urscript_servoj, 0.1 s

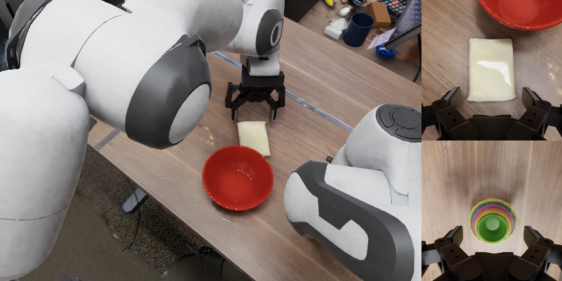R joints 10 15 15 -131 -6 145 75, 479 -21 96, 0 1 -100, -100 0 0, 85. L joints 0 44 5 -90 -18 112 109, 612 241 38, -32 -25 -92, -64 77 1, 85. Camera 139 20 782, 41 31 -86, 62 -79 1
servoj([0.1734, 0.2610, 0.2637, -2.2897, -0.1120, 2.5383, 1.3031]) # right
rq_move(0) # right
servoj([-0.0017, 0.7613, 0.0850, -1.5687, -0.3109, 1.9611, 1.9019]) # left
rq_move(0) # left

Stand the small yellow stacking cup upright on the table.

servoj([0.1812, 0.2782, 0.2562, -2.2808, -0.1254, 2.5499, 1.3172]) # right
servoj([0.0117, 0.7770, 0.0744, -1.5429, -0.3172, 1.9290, 1.9224]) # left
